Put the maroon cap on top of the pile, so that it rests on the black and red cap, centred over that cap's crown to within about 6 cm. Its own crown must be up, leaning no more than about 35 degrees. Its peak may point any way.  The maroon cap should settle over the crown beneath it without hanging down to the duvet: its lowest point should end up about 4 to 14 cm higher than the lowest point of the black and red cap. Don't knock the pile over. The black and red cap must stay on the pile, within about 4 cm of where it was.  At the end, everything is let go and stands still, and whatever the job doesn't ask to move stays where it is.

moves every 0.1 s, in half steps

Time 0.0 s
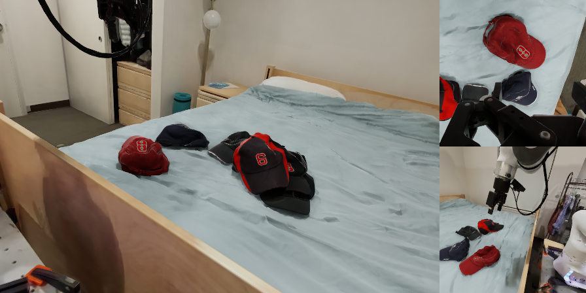C526 R439524436504597523414491549088e387438313

R498510500500508502486
R496518499501518504486
R494534499501534506488
R492544500502546508500
R490552500502552510500
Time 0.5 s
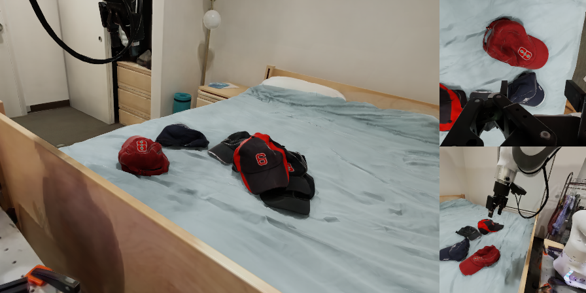C526 R438529436505597523422489562074e387438314

R492556500503556512500
R492556500503558512500
R494556499503558512500
R494554499503558512500
R494554499503558512500
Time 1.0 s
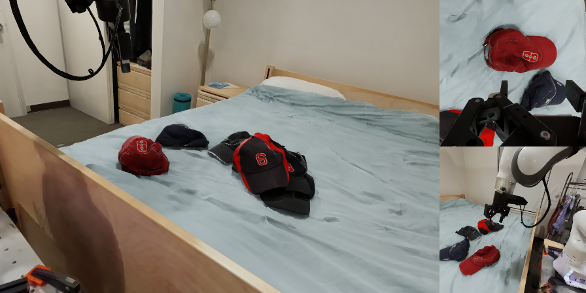C526 R436539435506597522449484584074e387438317

R494554499503560512500
R494556501503560512500
R494556501503560512500
R494556501503558512500
R496556501503558512500
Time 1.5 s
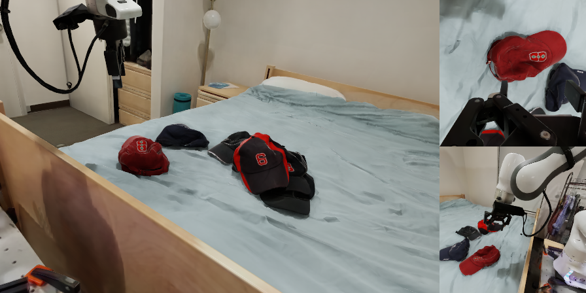C526 R435550435507598521482481596074e387438322

R496556501503558514500
R496556501503560514500
R495556503503560514500
R495556503503560512500
R495556503503558512500
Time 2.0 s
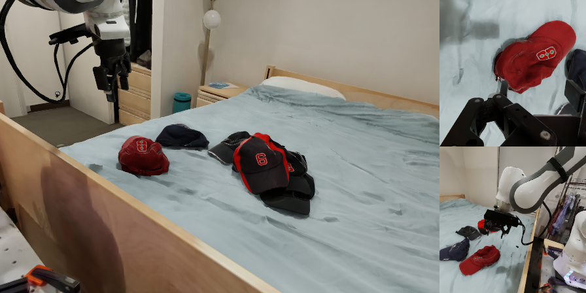C526 R433560435507598520519479596074e390438328

R497556503503558512500
R498558502501558512500
R501558504500558510500
R503558503500558510500
R503558505500558510500
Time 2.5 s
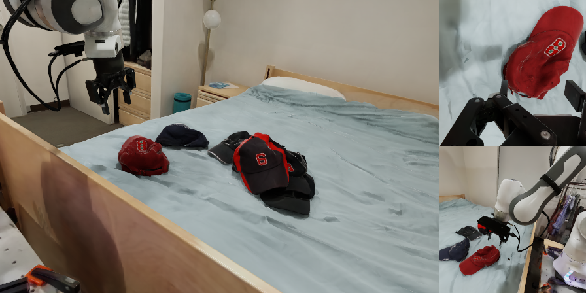C526 R432570435506598518553481583074e395439335

R501558506503558512500
R502558508503558512500
R502556508503556512500
R501544506502542508500
R502538508502536508500
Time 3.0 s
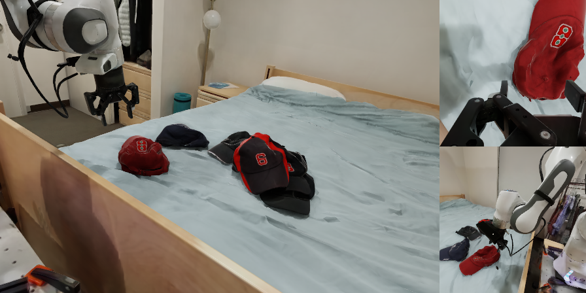C526 R432580436506598517577484562074e402440342

R502530510501532506500
R504526509501530506500
R506522511501528506500
R509516512501520504500
R509516512501520504500
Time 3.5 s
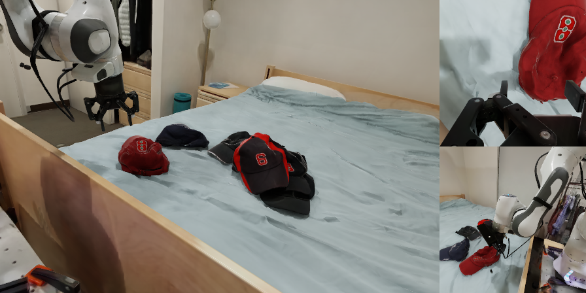C526 R431585435506598517586487549074e406442345

R509516514501520504500
R507518515501520504500
R505516515501516504500
R503510514500512502500
R501504514500508502500
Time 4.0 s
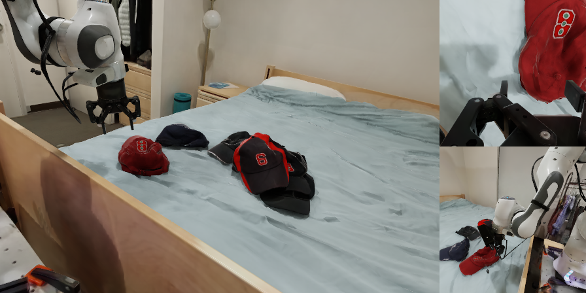C526 R432587436505599516591489541074e409443347

R501500512
R503498512
R503498512
R502498510
R501500506
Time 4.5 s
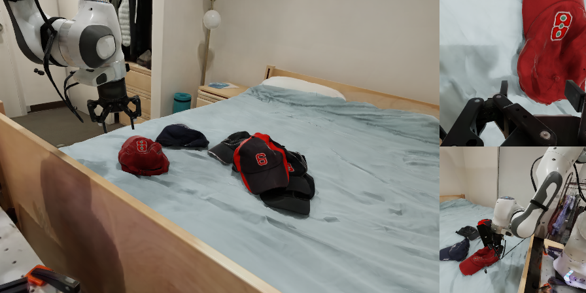C526 R432587437505598517591489539074e409443348

hold
hold
hold
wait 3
R502528502
R506556507
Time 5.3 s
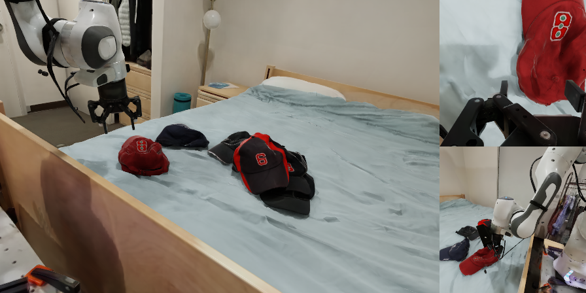C526 R433588437506599516591488539074e410444350

R505584513
R502596520
R501594524e526552593
R499582525e510548584
R497564525
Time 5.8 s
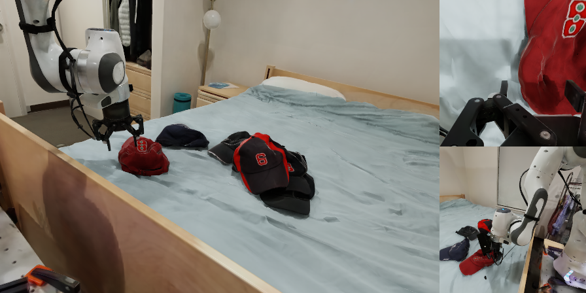C526 R434603438506599514592489538074e416451361

R497548523
R502536520504496501500
R505524515
R505518513e486514528
R503516512e481514527
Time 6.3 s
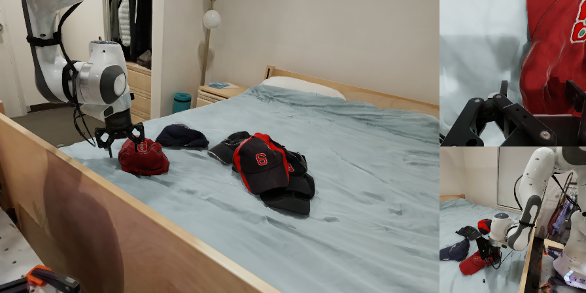C526 R434610440505599514592490538074e416455368

R499518513
R496514511504496499500
R502512508
R506510507
R507508505504498499494
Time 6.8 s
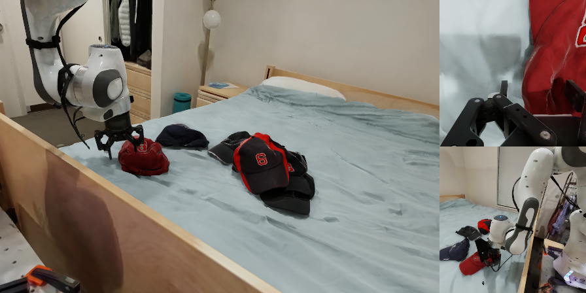C526 R434612441505599514592489538073e414457371

R505506505504498499494
R503504505504498499488
R501504506504498501493
R501502506504498501488
R501502506504498501493e492504508
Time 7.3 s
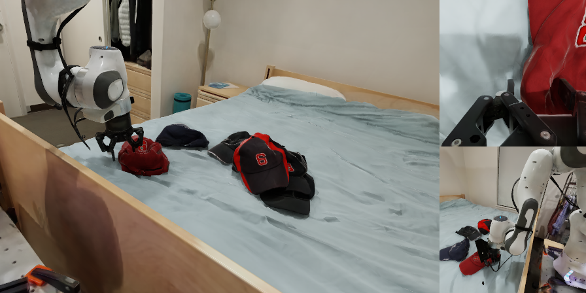C526 R434613441506599514592489538059e413457372

R501502504504498501460e492504508
R498504500504496499460
R498504498502496500460
R501506494502498500460
R500506492500498500460
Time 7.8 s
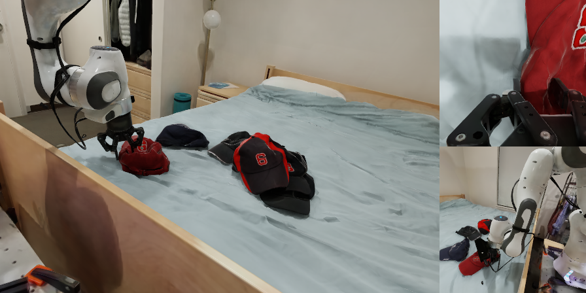C526 R434612442506598517591488539046e412457373

R498504492500500500460
R498504492
R498504492
R498504492
R498504492
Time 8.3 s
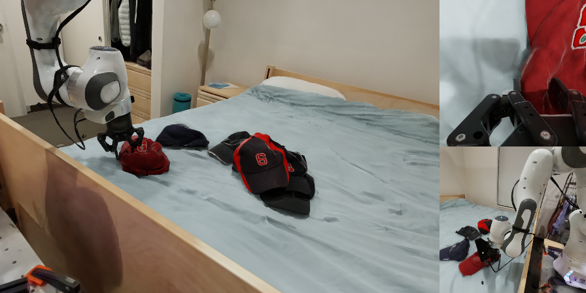C526 R434613442506598517591488539046e412457373

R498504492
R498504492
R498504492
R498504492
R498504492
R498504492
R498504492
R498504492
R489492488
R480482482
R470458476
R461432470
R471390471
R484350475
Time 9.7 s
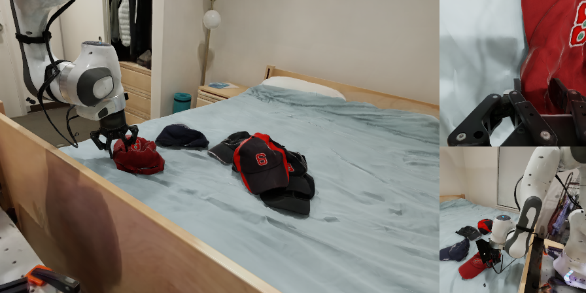C526 R430608439505599516591489540044e409454368

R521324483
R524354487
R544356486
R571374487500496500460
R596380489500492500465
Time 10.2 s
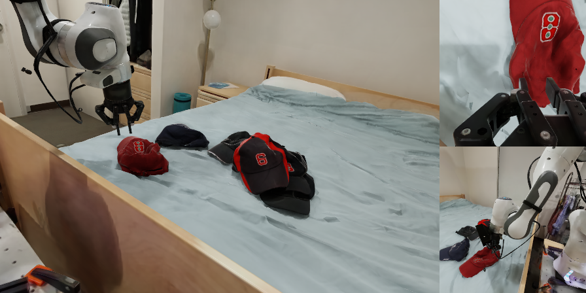C526 R437587439505598517591488540026e405444352

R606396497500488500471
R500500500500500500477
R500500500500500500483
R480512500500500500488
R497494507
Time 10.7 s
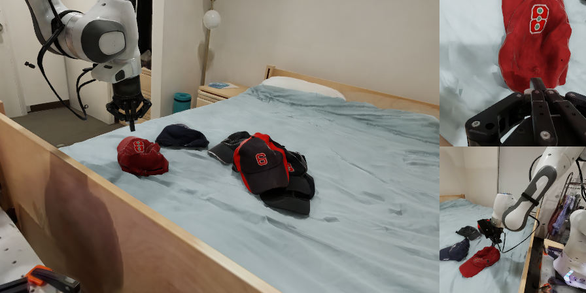C526 R442584437504599516589489544000e406443348

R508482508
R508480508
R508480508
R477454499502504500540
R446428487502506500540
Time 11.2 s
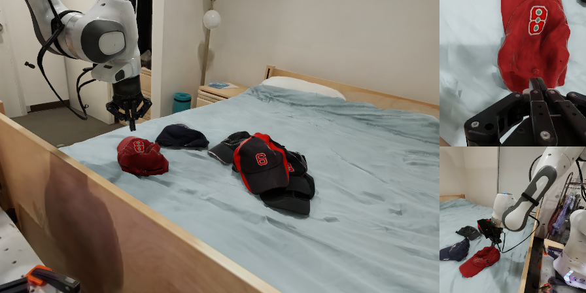C526 R441583438505598517590488543007e406442348

R444450488500506500540
R451476484500506498540
R468506484498504498540
R483524487498504498540
R490526494498504498536
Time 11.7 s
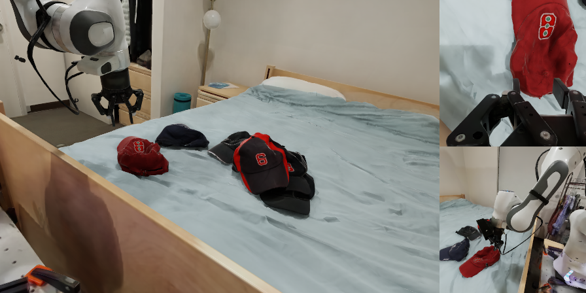C526 R435581437505598517590488542051e403441344

R492526502500504498527
R493524506500504498518
R493522508500504500509
R493520508
R493520508
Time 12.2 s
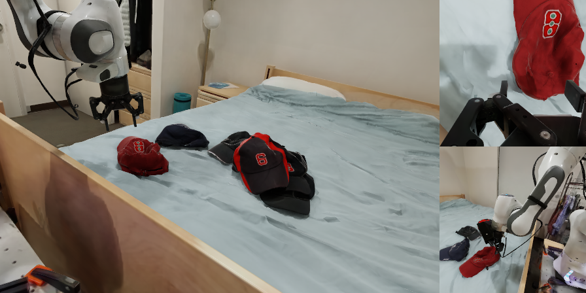C526 R434585436505599516591489541074e404442347

R493512508
R493508508
R494502510
R494500510
R496498509
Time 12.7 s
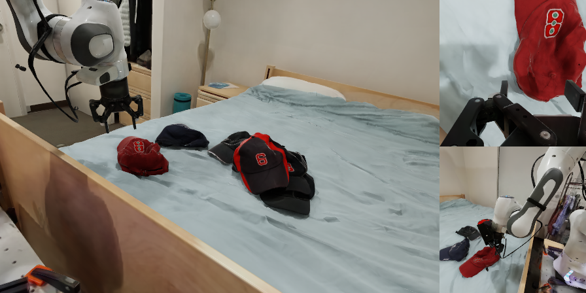C526 R434586436505599516591489541073e405442348

R496498509
R495498507
R497498507
R501500506
R503500503
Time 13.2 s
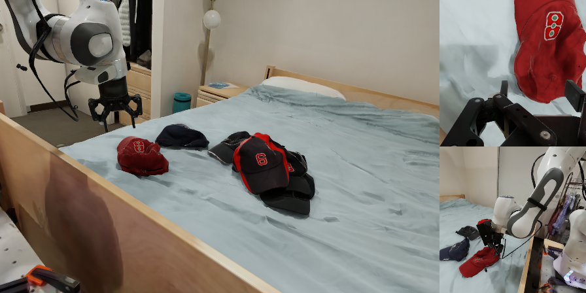C526 R433586437505598516591488540073e404443349

hold
hold
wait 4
R503528503
R506556509
R507584515
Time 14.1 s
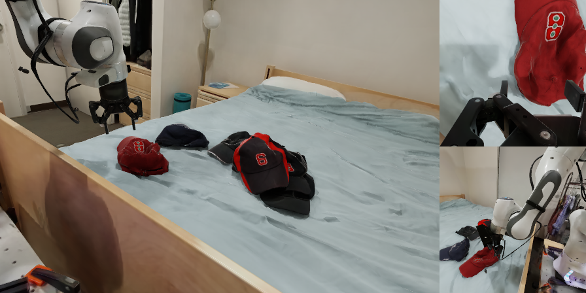C526 R433589438505598516591488540073e406444352

R508596517
R510592518
R510578518
R508562519
R508548517
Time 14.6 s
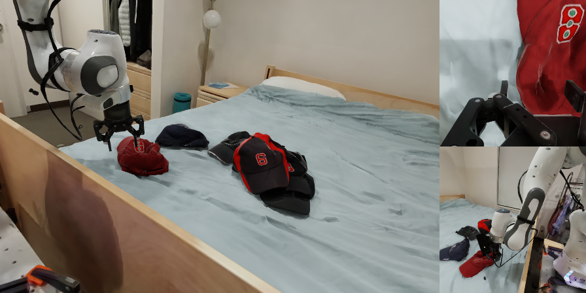C526 R434604439505599516591489540073e410451365

R505536515
R505524511
R502518510
R504516507
R504516507
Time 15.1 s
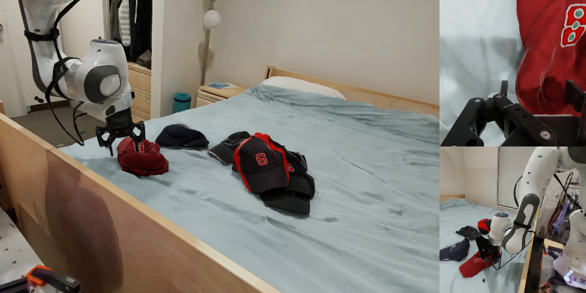C526 R434609441505599516591489540073e412454369

R503514505
R503512505
R503510503
R501508504502500498494
R501504504502500498494
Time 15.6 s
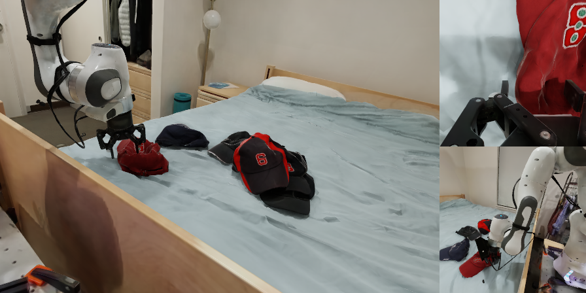C526 R435611441505599516591489540069e412456371

R501504504502500498489
R500502502502500498494
R502502502502500498488
R502500502502500498493
R502500502502500498460
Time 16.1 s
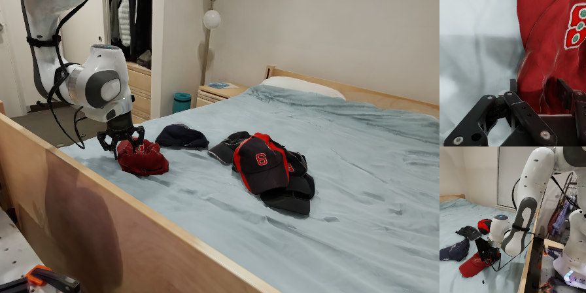C526 R435612442505599516591489540052e412457372

R502498502502500500460
R502498502500500500460
R502500500500500500460
R502500500500500500460
R502500500500500500460
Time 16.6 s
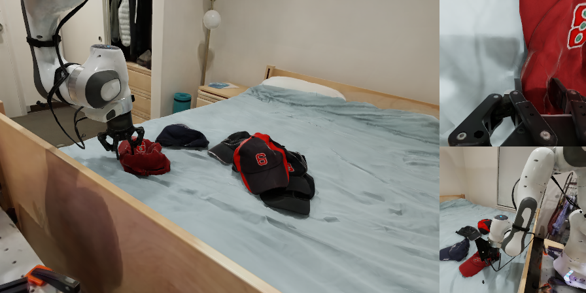C526 R435612442505599516591488540043e412457372

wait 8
R498488498
R493476495
R493476495
R493476495
R492478493
R492480492
R492482490
R489488488
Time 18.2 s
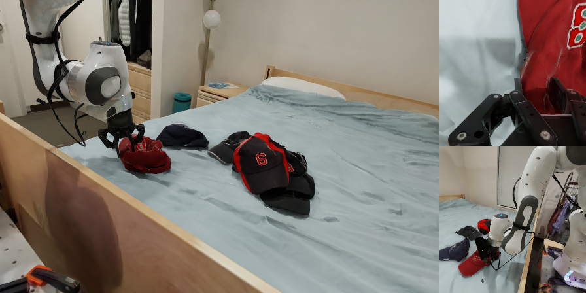C526 R435609442506598517591488540042e411455370

R492492490
R492498493
R497500497
hold
hold
